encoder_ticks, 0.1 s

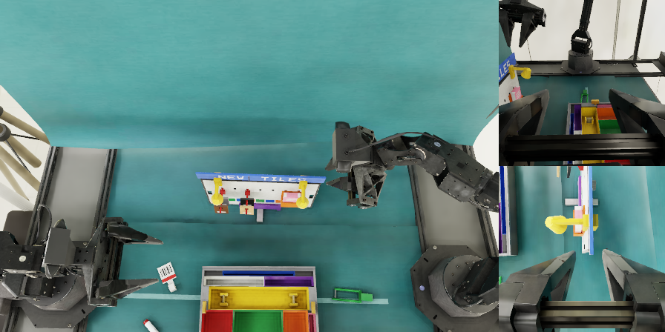R joints -39 -19 25 21 54 -47, 189 -151 268, 11 57 -81, 99 -4 11, 26. L joints 0 -58 70 0 -12 0, 0 185 310, 1 -100 0, -100 -1 0, 61. Camera -147 -4 1031, 42 3 -91, 2 -100 -2
1601,1829,2330,2287,2666,1509,26,2052,1390,2839,2052,1913,2048,61

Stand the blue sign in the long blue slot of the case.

1610,1868,2333,2292,2629,1495,22,2027,1385,2759,2078,2102,2041,61
